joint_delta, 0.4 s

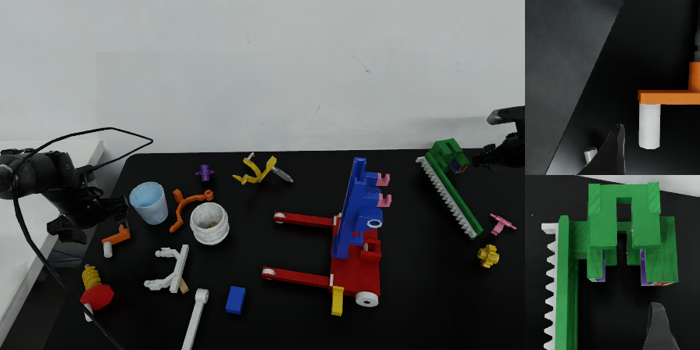R joints -24 132 -99 37 35 -61, 540 -462 101, 57 9 -81, 17 -99 1, 42. L joints 13 118 -73 0 40 -13, 404 380 73, 17 3 -98, 39 -92 4, 78. Camera 20 25 635, 68 3 -73, -1 -100 -4

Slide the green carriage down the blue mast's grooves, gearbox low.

R515509482491511516501 L500500500500500500501
